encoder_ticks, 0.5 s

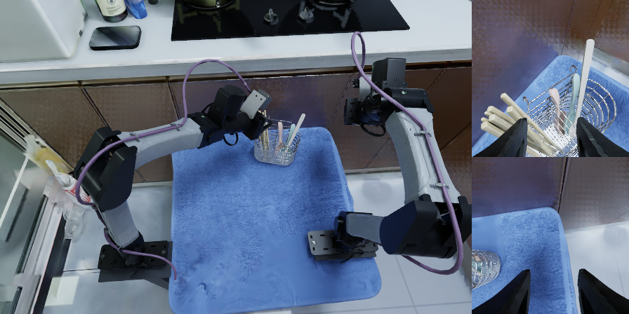R joints -8 67 70 -57 0 0, 298 -350 254, 58 -8 -81, -13 -99 0, 35. L joints -48 103 74 -2 11 -2, 334 -101 208, 44 -75 -49, -82 -56 13, 36. Camera -186 10 840, 53 -2 -85, -6 -100 -1
1958,2815,2846,1396,2048,2047,35,1504,3218,2891,2029,2169,2020,36

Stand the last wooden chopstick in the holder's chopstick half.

1958,2815,2846,1396,2048,2047,35,1554,3025,2864,1781,2117,2000,45
